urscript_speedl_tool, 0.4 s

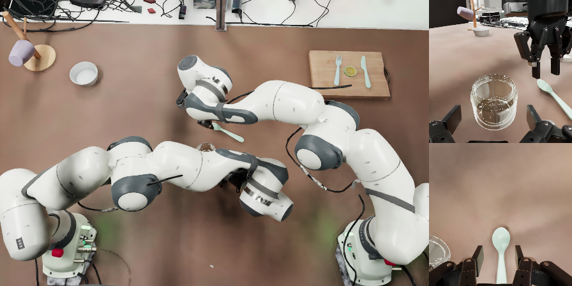R 4 1226 618, 24 96 -12, 47 -1 88, 46. L 10 1209 450, -65 38 66, 71 1 70, 87. Camera 1277, 0 92 39, 100 0 0

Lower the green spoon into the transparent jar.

speedl(in_tool([-0.048, 0.005, 0.022, 0.01, 0.02, 0.00]), a=5) # right
rq_move(119) # right
speedl(in_tool([0.000, 0.000, 0.000, 0.00, 0.00, 0.00]), a=5) # left
rq_move(0) # left
